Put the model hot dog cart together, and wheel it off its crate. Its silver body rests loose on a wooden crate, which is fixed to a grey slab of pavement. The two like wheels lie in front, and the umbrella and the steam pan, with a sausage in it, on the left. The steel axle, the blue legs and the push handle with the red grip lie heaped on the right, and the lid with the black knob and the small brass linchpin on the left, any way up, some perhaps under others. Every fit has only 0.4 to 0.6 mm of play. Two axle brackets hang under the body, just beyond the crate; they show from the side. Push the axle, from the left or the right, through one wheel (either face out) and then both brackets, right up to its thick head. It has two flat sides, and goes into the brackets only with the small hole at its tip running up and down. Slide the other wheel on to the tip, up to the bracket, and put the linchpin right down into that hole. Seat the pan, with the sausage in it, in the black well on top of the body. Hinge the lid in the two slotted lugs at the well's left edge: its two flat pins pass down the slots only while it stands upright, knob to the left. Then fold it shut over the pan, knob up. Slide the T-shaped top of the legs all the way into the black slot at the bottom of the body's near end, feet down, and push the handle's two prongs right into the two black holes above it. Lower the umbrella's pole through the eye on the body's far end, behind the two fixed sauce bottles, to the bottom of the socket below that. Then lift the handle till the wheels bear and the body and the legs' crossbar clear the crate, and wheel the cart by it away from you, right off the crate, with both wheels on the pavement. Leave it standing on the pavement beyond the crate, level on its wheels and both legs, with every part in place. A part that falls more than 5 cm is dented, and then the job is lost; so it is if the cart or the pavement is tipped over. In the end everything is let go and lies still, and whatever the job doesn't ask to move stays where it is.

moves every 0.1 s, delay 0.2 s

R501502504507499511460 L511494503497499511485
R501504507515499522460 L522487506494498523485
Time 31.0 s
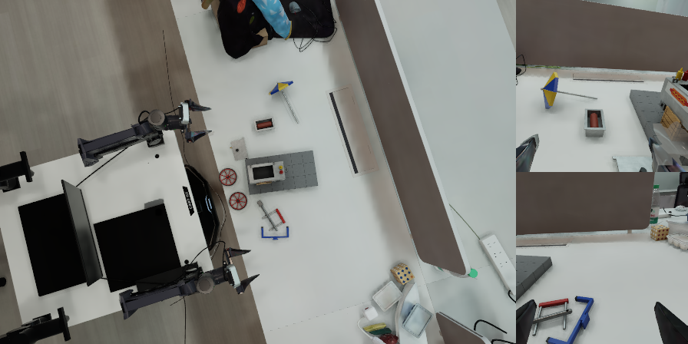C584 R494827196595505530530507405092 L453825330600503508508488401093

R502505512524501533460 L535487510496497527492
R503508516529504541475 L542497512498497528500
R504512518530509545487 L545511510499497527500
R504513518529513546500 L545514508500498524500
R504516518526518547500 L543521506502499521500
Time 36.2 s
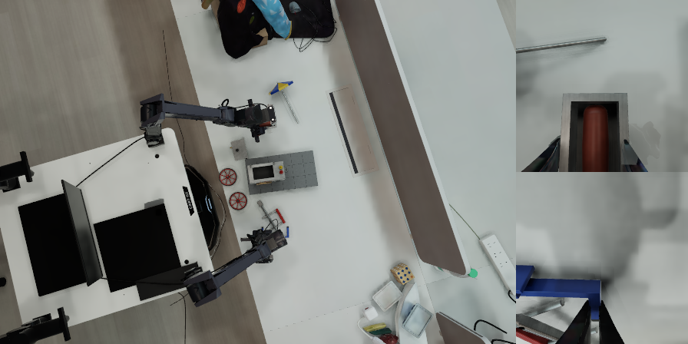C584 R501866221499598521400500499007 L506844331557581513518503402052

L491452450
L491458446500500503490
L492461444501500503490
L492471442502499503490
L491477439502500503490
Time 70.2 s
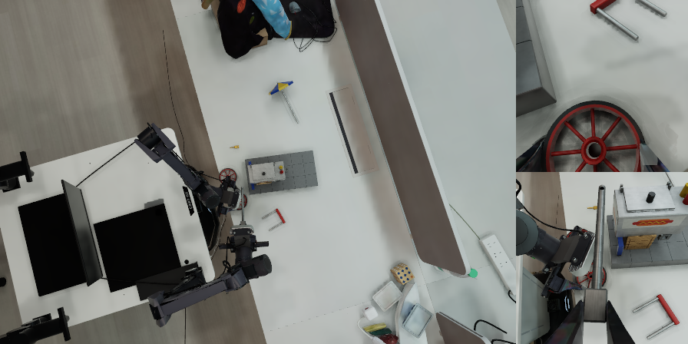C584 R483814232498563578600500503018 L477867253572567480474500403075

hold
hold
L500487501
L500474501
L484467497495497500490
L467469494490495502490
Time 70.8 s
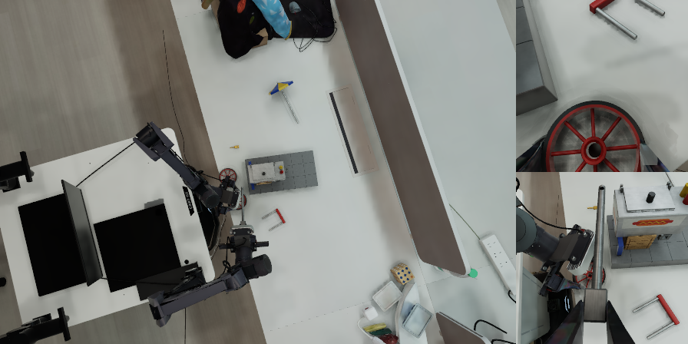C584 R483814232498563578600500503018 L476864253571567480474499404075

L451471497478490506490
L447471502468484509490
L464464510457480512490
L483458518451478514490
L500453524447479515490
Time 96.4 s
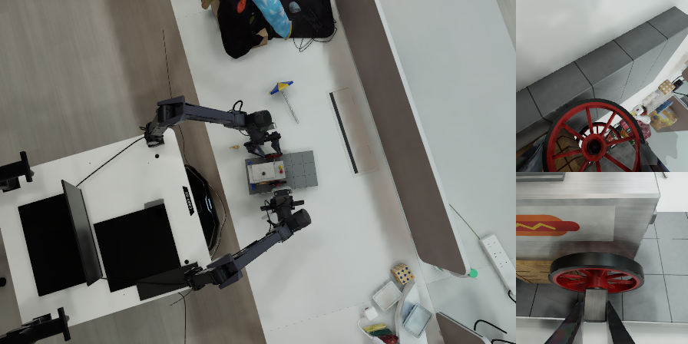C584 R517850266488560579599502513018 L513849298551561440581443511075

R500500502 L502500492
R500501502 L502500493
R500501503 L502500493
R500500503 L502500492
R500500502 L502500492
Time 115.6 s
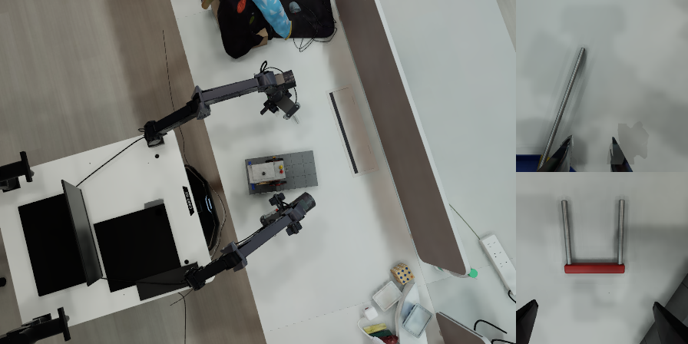C584 R521853240488599495453498588089 L522847349528595488426513434035

R499502497 L512505513513513497500
R499501498 L506502507506506499500
L504497503503502498500
L502498502
L502498502
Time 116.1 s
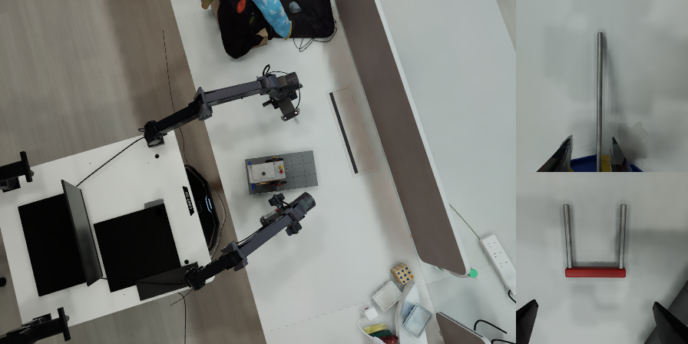C584 R521854239487599494452499588089 L527850355533594501413531462035

L504493502502500498500
L503493502
L500499501
L498505500
L499504499
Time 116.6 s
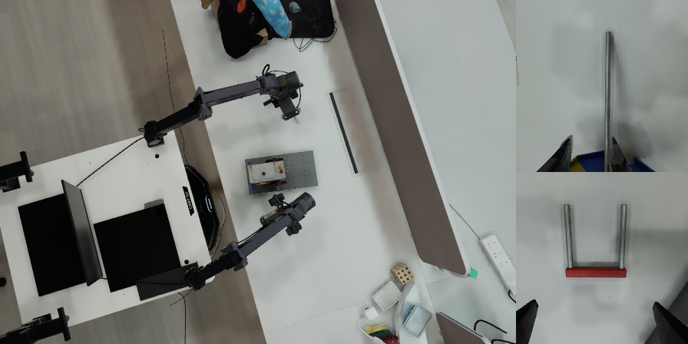C584 R521854239487599494452499588089 L528848356535593503414534463035

hold
hold
hold
hold
hold
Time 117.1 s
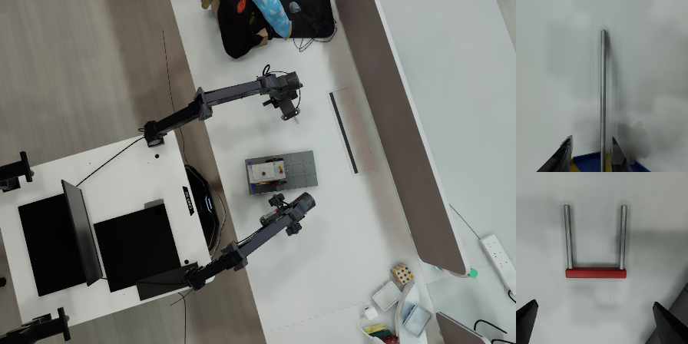C584 R520854239487599494452499588089 L528849356534594503413533463035

R499511498499499500492 L503512500500501499492
R499523497499499500492 L505525500500501499492
R501526498500499498495 L508527501500501499495
R503523500502499497500 L511519501501501497500
R503518501502500497500 L510517500
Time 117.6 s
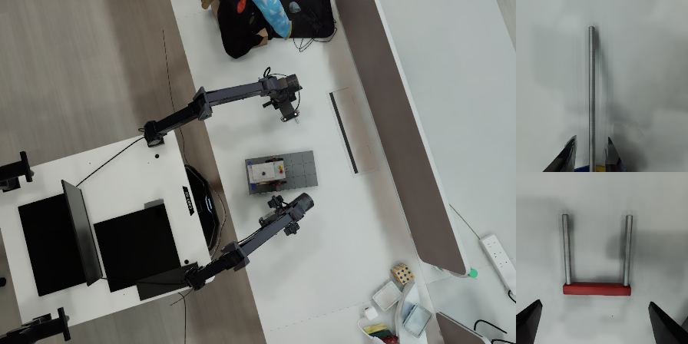C584 R519860238485598491451500587082 L528856356532595502412531463029

R503516502 L507518500
R503508502 L505511500
R503501502 L503504501
R504499502501500499460 L502499501500500499472
R503499502501500499460 L502498500500500499472
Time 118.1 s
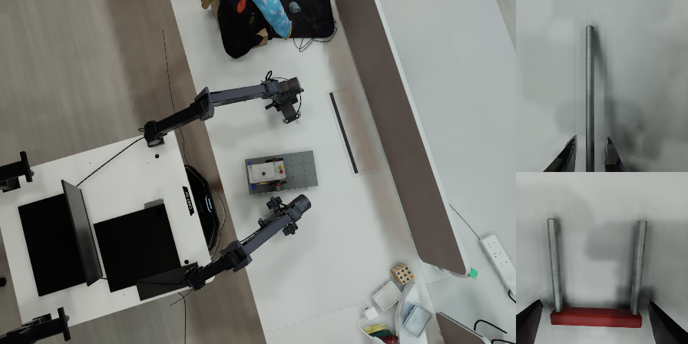C584 R518868237486599492451500587082 L530863356534594503413532464028

R502499502501500499460 L502498500500500499485
R502500501500500499460 L501499500499500499495
R502500501500500499460 L501499500499500499495
R502500501500500499460 L501499499499500500495
L501499498
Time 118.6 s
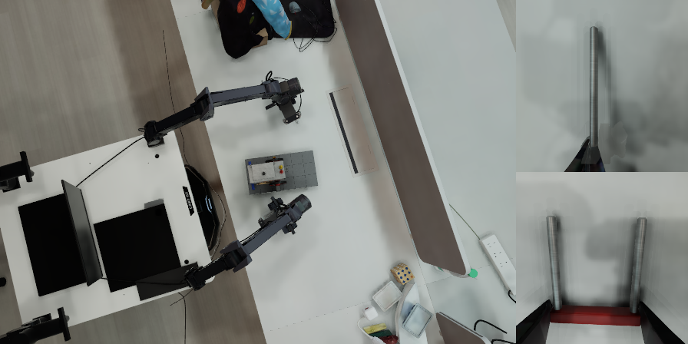C584 R519868237487599492451500587067 L531863356534594503413533464006

hold
hold
hold
hold
hold
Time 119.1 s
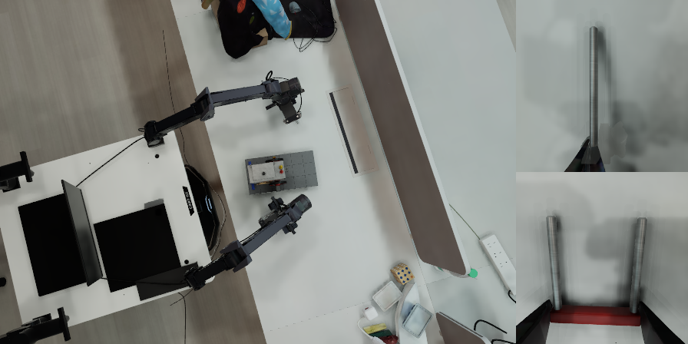C584 R519868237487599492451500587067 L531863355534594502413533464006

hold
R499487500
R499474500
R485462499499507500490
R471455498498514499490
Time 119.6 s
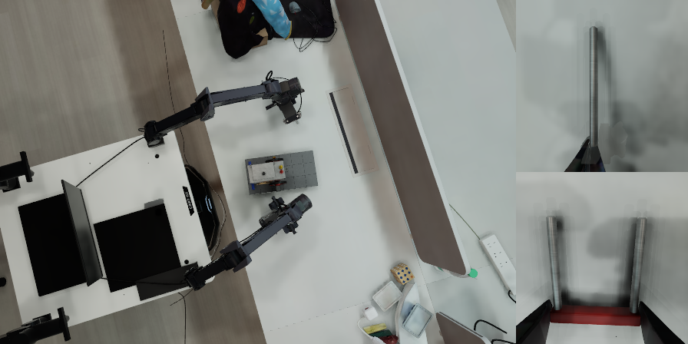C584 R520866238488599493450501587067 L531863355534594502413533464006

R454451500497525498490
R445453501496533497490
R442457505496544495490
R443462508497552493490
R450470511497557492490
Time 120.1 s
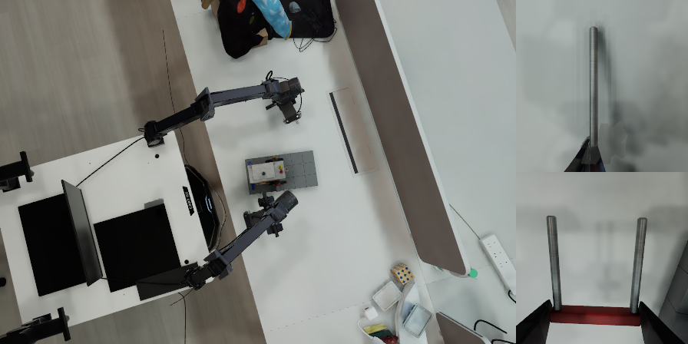C584 R504845239492599492480506598067 L531863355534594502413533464006

R456476514497560492490
R462483515498561492490
R464485516500561492490
R467485518502561492490
R467485518503561492490
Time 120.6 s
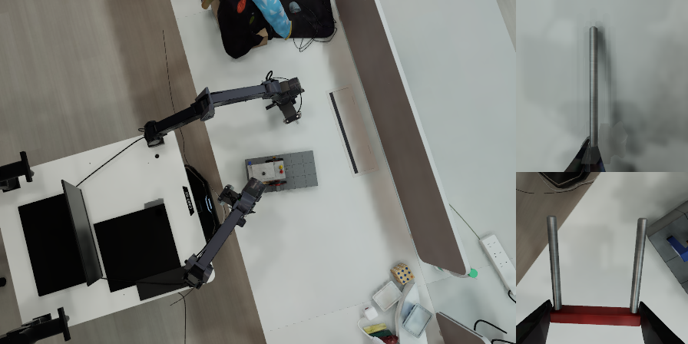C584 R483833247500600491562507578067 L531863355534594502413533464006

R467485518505561492490
R467486518506561493490
R469487518508561494490
R470488519509561495490
R473493520509561496490
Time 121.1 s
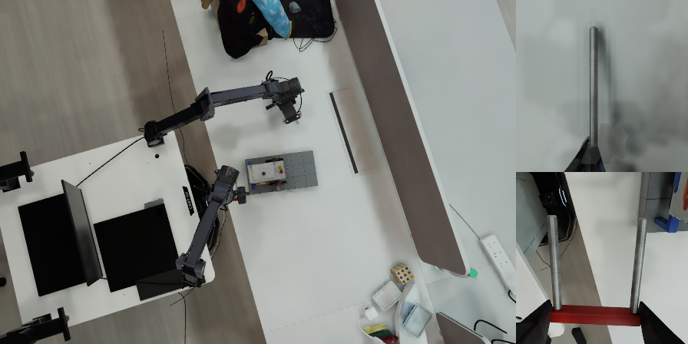C584 R468826257508600494600492499067 L531863355534594502413533464006

R477497522510561496490
R489508525511560497490
R500518529512560497490
R515526531511552497490
R525529529510544498490
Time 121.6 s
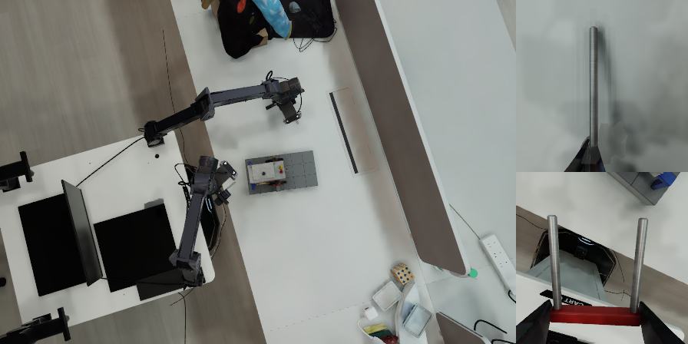C584 R459826267513599499558492419067 L531863355534594502413533464006

R527518519507526498490
R526505511505512499490
R514498505502503499490
R505498502
hold
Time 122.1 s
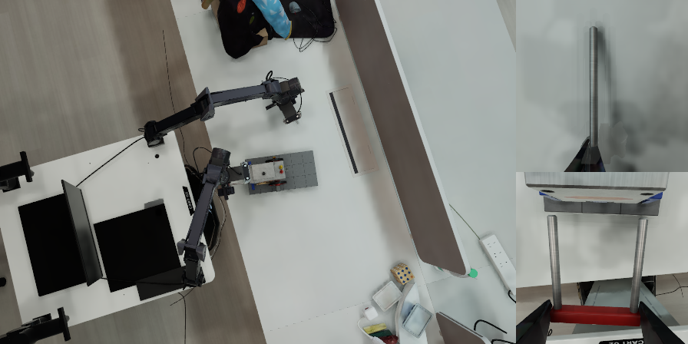C584 R469835276516599502514500401067 L531863355534594502413533464006

hold
hold
R501498500
R503498500
R504498500
R505499500
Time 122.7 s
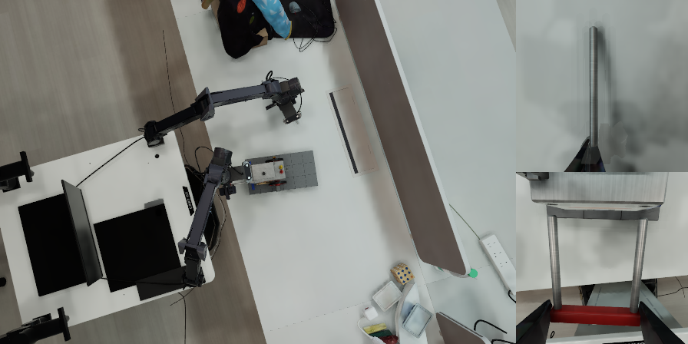C584 R470835277517599502514500401067 L531863355534594502413533464006

R505500500
R504500500
R504500500
R503500500
R504500500
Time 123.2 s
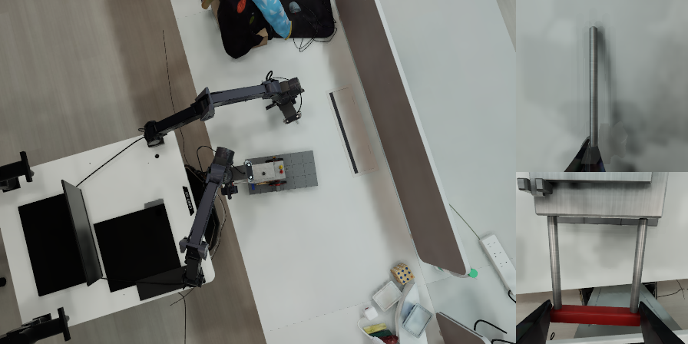C584 R471835277517599502514500401067 L531863355534594502413533464006

R504499501
R504499501
R503499501
R503499501
R504500501
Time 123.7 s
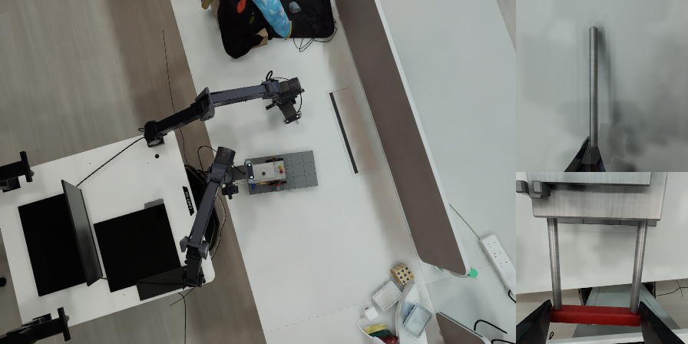C584 R472835277516599501514499401067 L531863355534594502413533464006

R503500501
R503499501
R503499502
R503500501
R503500501
R503500501
R503500501
R503500501
R501499500502500499490
R498499499
hold
R496499499
R494498498
R495498498
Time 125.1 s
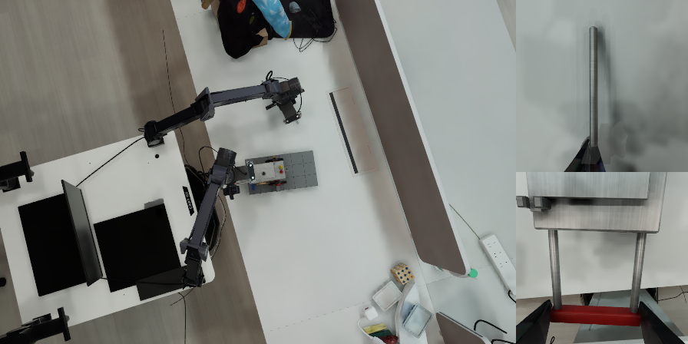C584 R473835277518598504514501401067 L531863355534594502413533464006

R496498498
R496498498
R496498499
R497498499501500502490
R497498499
R498498499500500502490
R498498500
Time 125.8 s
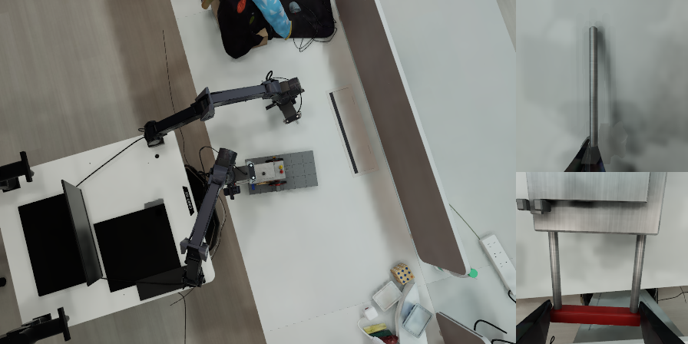C584 R474835277518598504515501401067 L531863355534594502413533464006

R497498500
R498499500
R498499500
R498499500
R498499500
R498499500
R500500500
hold
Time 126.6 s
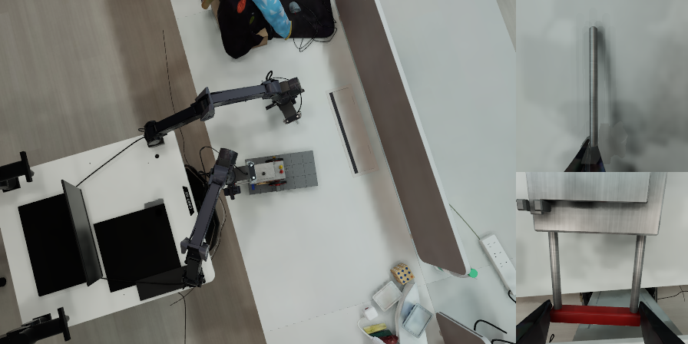C584 R474835277517599504515501401067 L531863355534594502413533464006

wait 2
R502500500499500500490
R504500500
R506501501
R509501501
R512501502
R515501502
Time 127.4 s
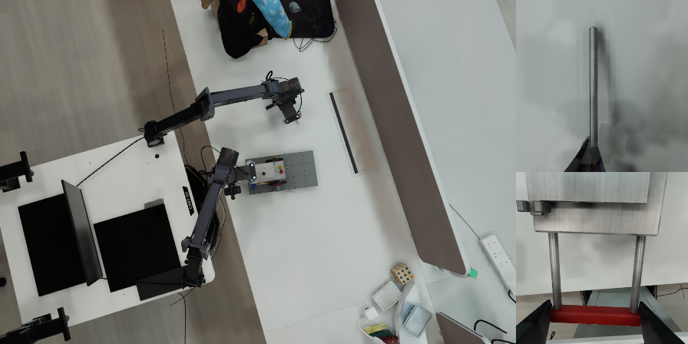C584 R474834277514599503515501401067 L531863355534594502413532464006

R514501502500500496490
R500500500500500500490
hold
hold
hold
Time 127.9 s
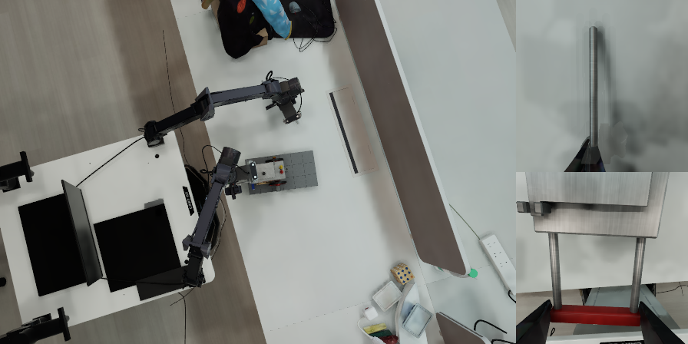C584 R474834277512599502516501401067 L531863355534594502413532464006

hold
R501502500500500497490
R501503500500500496490
R501503500500500496490
hold
R496500499
R495500498
R495500498
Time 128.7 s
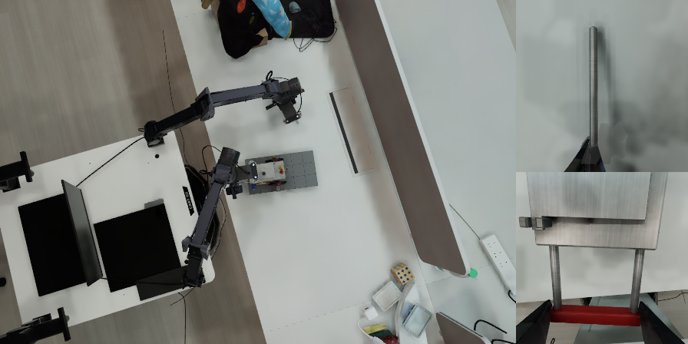C584 R476835277518598503514501401067 L531863355534594502413532464006

R495500498
R496500498
R497500499
R498500499
hold
hold
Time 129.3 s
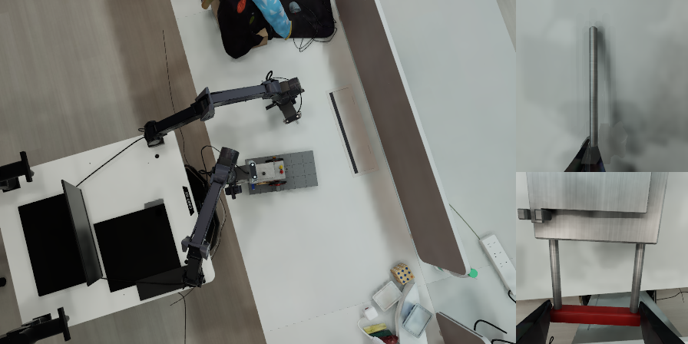C584 R475835277517598503515500401067 L531863355534594502413532464006

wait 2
R501500500
R502500500
R503500500
R505501501
R507501501
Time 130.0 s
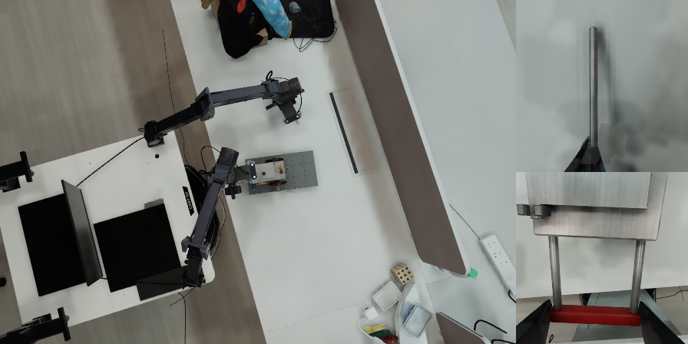C584 R474835277516599503515500401067 L531863355534594502413532464006

R508501501
R509501501
R509501501
R509501501
R509501502
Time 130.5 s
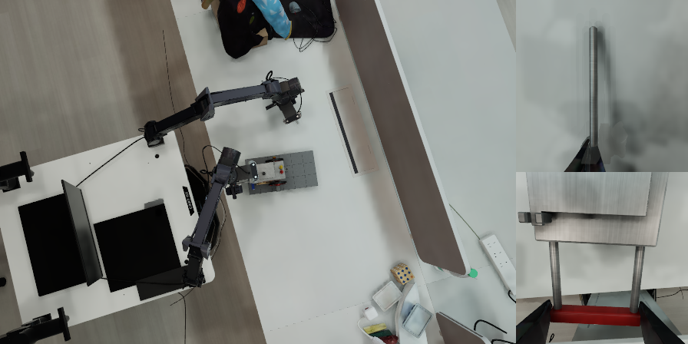C584 R475835277515599503516500401067 L531863355534594502413532464006

R509501502
R509501502
R509502502500501497490
R509502502500501497490
R509501502500501497490
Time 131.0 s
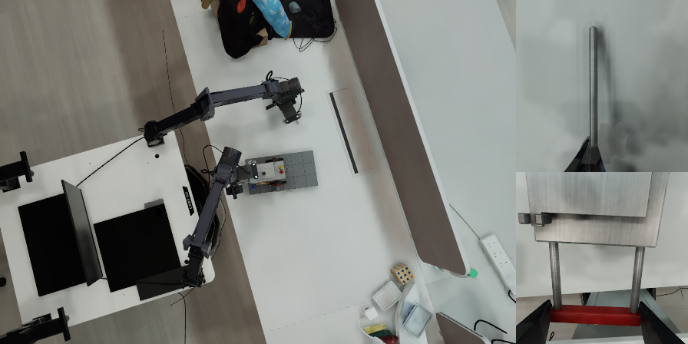C584 R475834277514599503516500401067 L531863355534594502413532464006

R509501502500501497490
R509501502500501496490
R509501501500500496490
R509501501501500496490
R508501502501500496490
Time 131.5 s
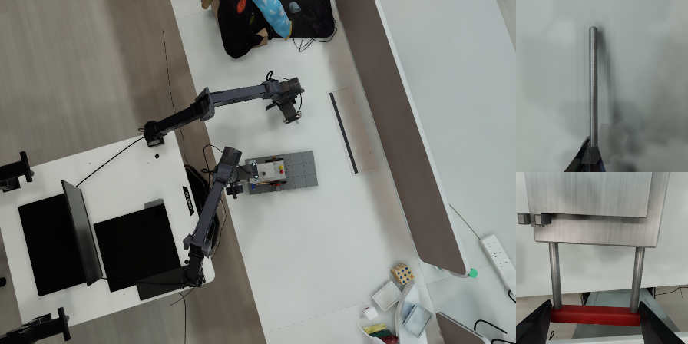C584 R475834277514599502515500401067 L531863355534594502413532464006

R507500502501501497490
hold
hold
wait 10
R501500500500500500521 L500486501501500497495
R501500500500500500521 L500473500502499494495
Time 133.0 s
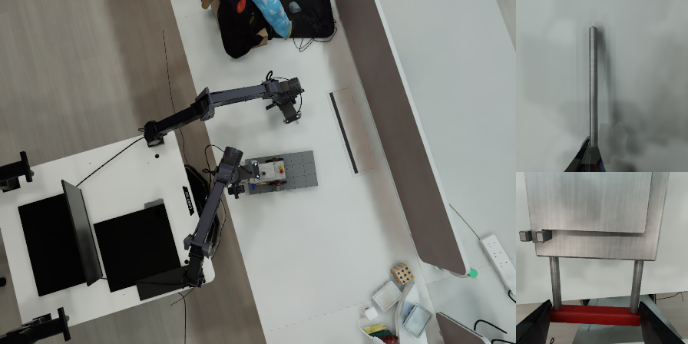C584 R477835277516599502515500401067 L531863355534594502413532464006

R500500500501500491517 L500462489492488492495
R493504498502500485500 L502456480483476489495
R493502500504499479500 L501461467470465492495
R496499503506500477500 L501466460463459494495
R499500502506501477500 L499469456458457498495
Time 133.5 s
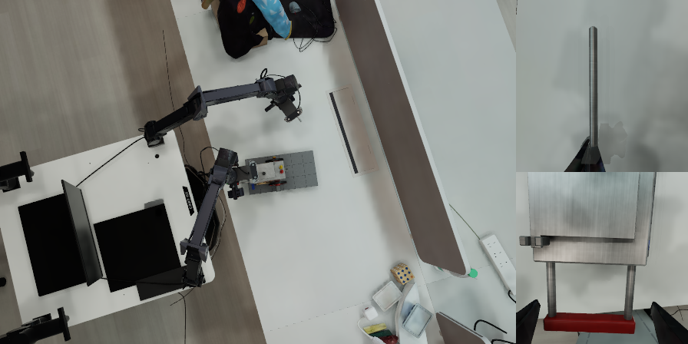C584 R478835277533594503515498401086 L530851352542591498425534443006

R498501501505501477500 L499468456456457501495
R498501501505501477500 L500466456455458504495
R499500501505501477500 L499466457454459508495
R499500500506501476500 L499467457453460512495
R498500500506501476500 L498467456453462515495
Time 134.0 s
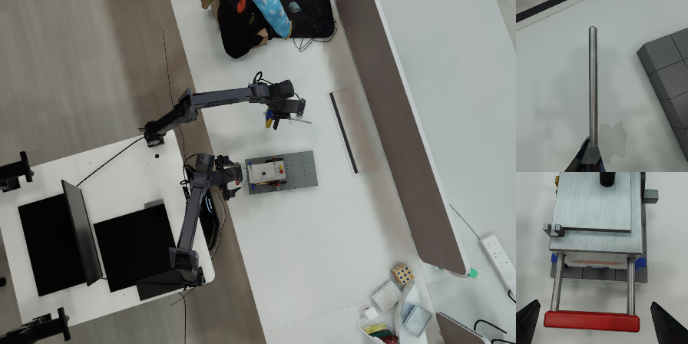C584 R478836277568573509515498401086 L529838332549583474480482404006

R498499501505501476494 L498466455453464519495
R498499501505501476494 L498465456453466521495
R499500500504500477500 L497465457453468525495
R498502500503500479500 L497464457454470528495
R498501502501499487500 L496464456455473532495
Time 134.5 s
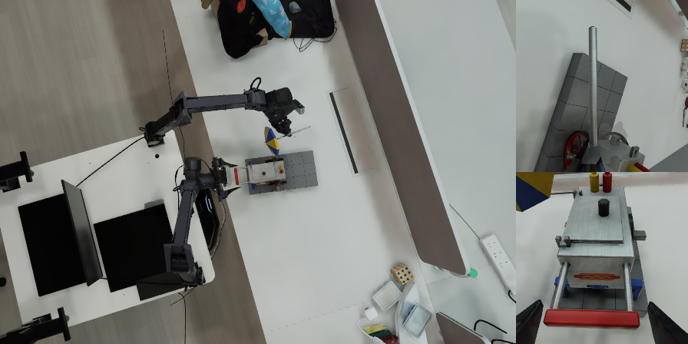C584 R478835277591539512513501401081 L528824312549571449544430444006

R498501502500499495500 L496463456456475534495
R498503502499499500460 L495464457457478538495
R498506500498499501460 L495467458458480541495
R498506500497498502460 L495475462463484539495
R498506500498498502460 L495483466468487538495
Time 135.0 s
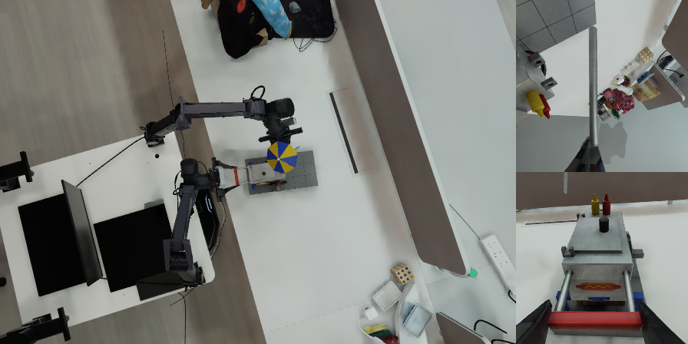C584 R478834277597523512512502401067 L527809292543554428587453516006

R498506500498498502460 L498499479480493524495
R499506500498498502490 L499511490490497511495
R499506500498499502490 L500511497496499503495
R499505500498499502490
R499505500 L500492500
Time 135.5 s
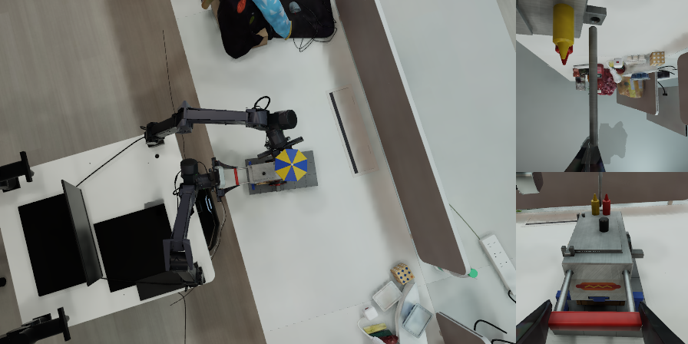C584 R478834277597523513512502401067 L525809280534545417592501538006

R499505500 L499493500
R499504500 L499494500
R499504500 L499495500
R499504500 L499497500
R499504500
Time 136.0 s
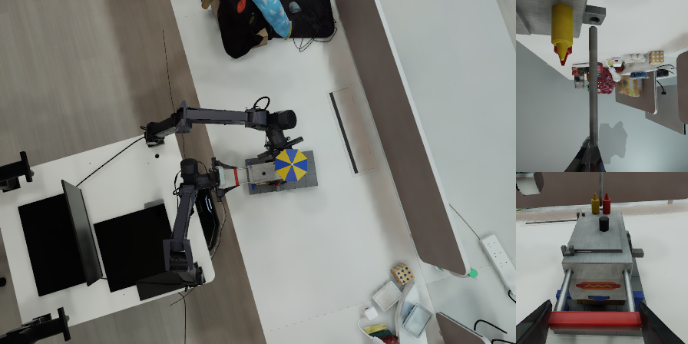C584 R478834277596523513512502401067 L525808280535543417592500539006

R499504500
R499504500
R499504500
R499504500
R499504500 L500502501
R499504500 L501504501499500500495
R499504500 L501505501
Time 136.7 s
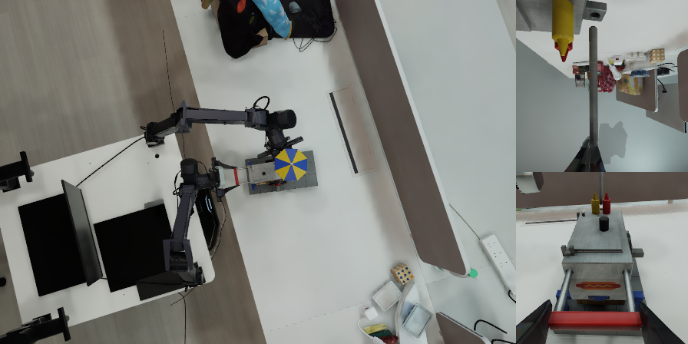C584 R478834277596523513513502401067 L525808280535543417592500539006

R499504500 L501504501
R499504500 L500503500
R499504500 L500503500
R499504500 L500503500
R499504500 L500504500
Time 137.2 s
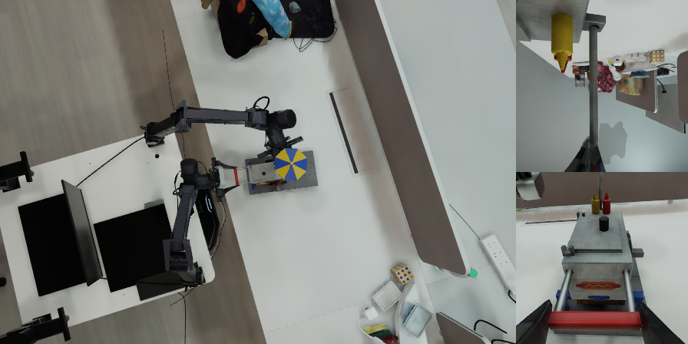C584 R478834277596523513513502401067 L525810281535542416592500539006

R499504500 L500506500
R499504500 L501509500
R499504500 L501510500
R499504500 L501510501
R499504500 L501511501
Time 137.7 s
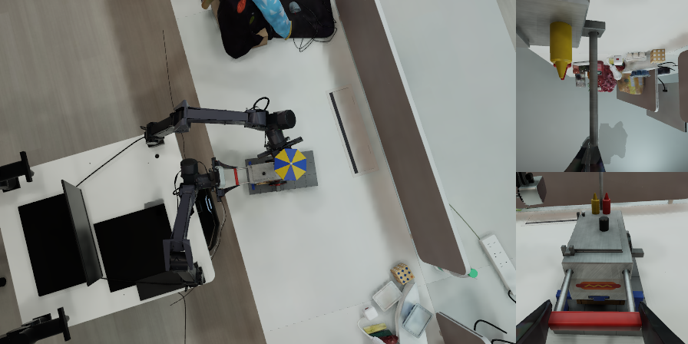C584 R478834277596523513513502401067 L525811281535541416592499538006

R499504500 L500509500
R499504500 L500509500
R499504500 L500509500
R499504500 L500509500
R499504500 L501509500
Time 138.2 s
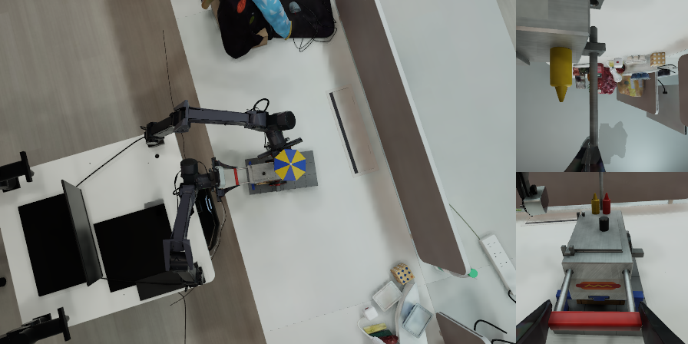C584 R478834277596523513513502401067 L525815281535541416592500538006

R499504500 L500509500
R499504500 L500509500
R499504500 L500509500
R499504500 L500509500
R499504500 L500509500
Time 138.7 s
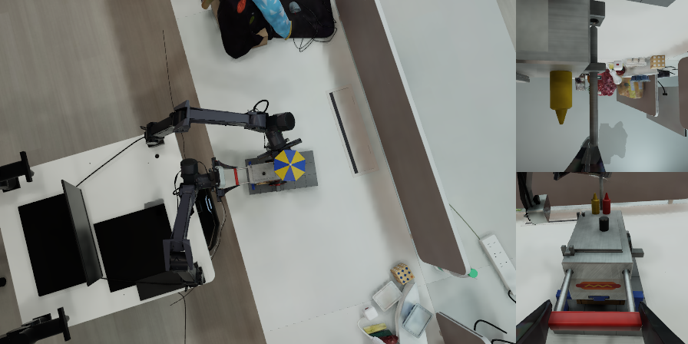C584 R478834277596523513513502401067 L525818281535541416592500538006

R499504500 L500506500
R499504500 L500504500
R499504500 L500503500
R499504500 L500503500
R499504500 L500503500
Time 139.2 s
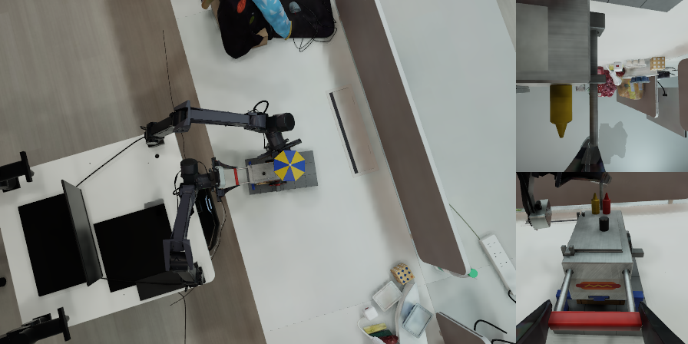C584 R478834277596523513513502401067 L525820281535541416592499538006

R499504500 L500503500
R499504500 L500503500
R499504500 L500502500
R499504500 L500502500
R499504500 L500502500
R499504500 L500502500
R499504500 L500502501
R499504500 L501502501
R499504500
R499504500 L500501500500500501517
R499504500 L500501500500500501517
R499504500 L500501500499500500513
R499504500
R499504500 L501499500
R499504500 L501498500
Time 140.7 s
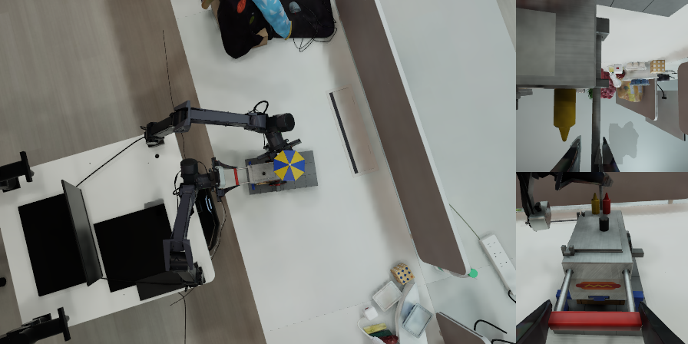C584 R478834277596523513513502401067 L525821281535542416592501539021

R499504500
R499504500
R499504500
R499504500 L496499509
R499504500 L493498519
R499504500 L488495530
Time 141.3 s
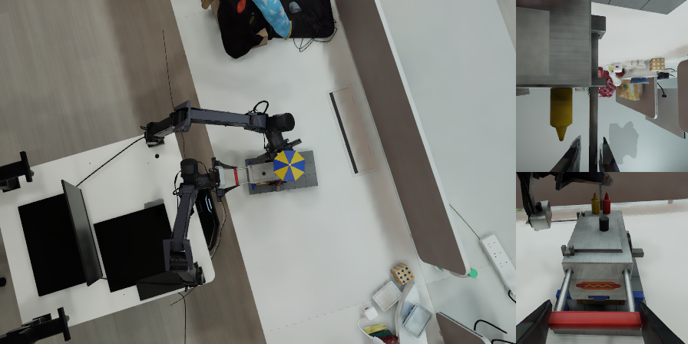C584 R478834277596523513513502401067 L525820281535541416592500539021

R499504500 L485491533
R499504500 L480487536501501499500
R499504500 L477486538
R502498501498499506490 L480486531
R505492501497500512490 L484487522
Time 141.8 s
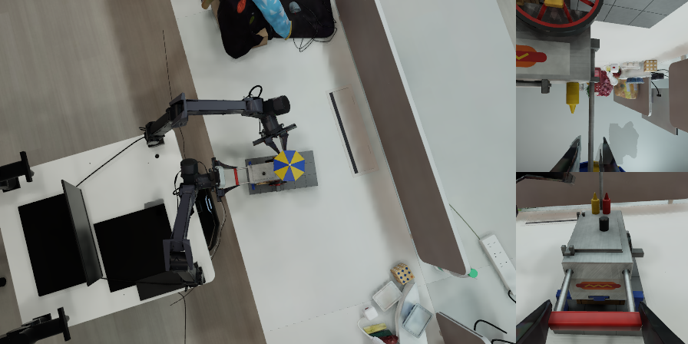C584 R478834277596523513513502401067 L520818297536542416592501540021

R506487502497500516490 L490492509
R509483501497501516490 L494495500
R511481501498501515490 L497496498
R513479501499501513490 L497496498
R518483501499500509490 L497496498
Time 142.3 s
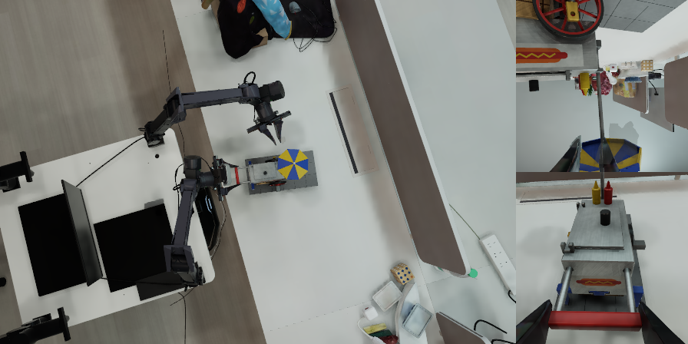C584 R480830278589543511513500401067 L516816305536542417592501540021

R524486502499500504490 L497496498
R533485503 L498497498
R539484505500501496490 L499498499
R544483506501502494490
R545483506501502493490
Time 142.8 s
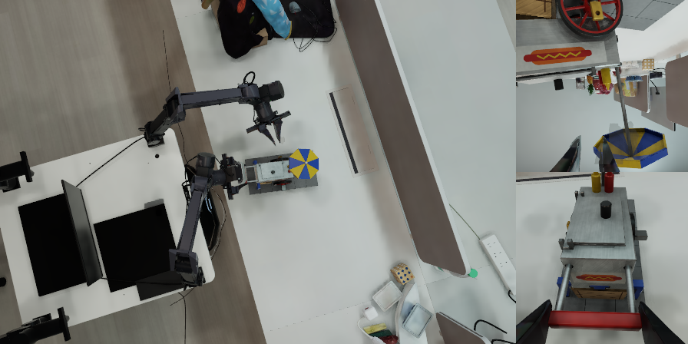C584 R488829279581558511513500401067 L516815305536542416592500540021

R545483505501502493490
R545482505501502493490
R535488504502502488490
R525494503503502482490
R515496502504503480490
